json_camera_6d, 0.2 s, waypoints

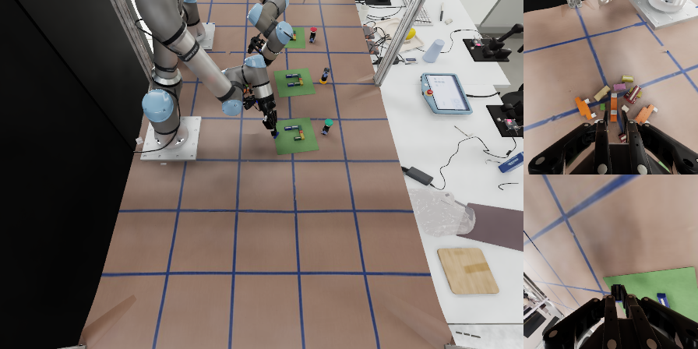R 55 -189 1200, 25 84 48, 32 -54 78, 15. L -46 -514 1365, -47 24 85, 37 -82 43, 27. Camera 1033, 0 -47 -88
{"right": {"position": [0.055, -0.189, 1.200], "rotation": [-0.914, 0.046, 0.404, 0.318, -0.539, 0.780], "gripper": 0.015}, "left": {"position": [-0.046, -0.514, 1.365], "rotation": [-0.806, -0.514, -0.295, 0.366, -0.823, 0.434], "gripper": 0.027}}

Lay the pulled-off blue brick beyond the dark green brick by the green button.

{"right": {"position": [0.073, -0.190, 1.198], "rotation": [-0.928, 0.370, 0.039, -0.167, -0.509, 0.845], "gripper": 0.014}, "left": {"position": [-0.046, -0.514, 1.365], "rotation": [-0.806, -0.514, -0.295, 0.366, -0.823, 0.434], "gripper": 0.027}}
